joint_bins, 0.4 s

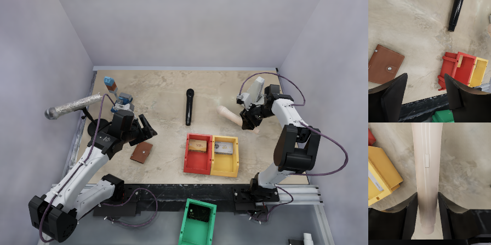R joints -10 94 67 -55 -32 -60, 312 -286 93, 21 50 -84, 82 -56 -13, 36. L joints -25 51 43 -38 2 -45, 220 169 161, 61 -33 -72, 14 -85 51, 67. Camera -152 13 951, 48 0 -88, 0 -100 0

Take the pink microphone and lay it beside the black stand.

148 127 142 120 123 182 0 128 152 146 129 134 120 195
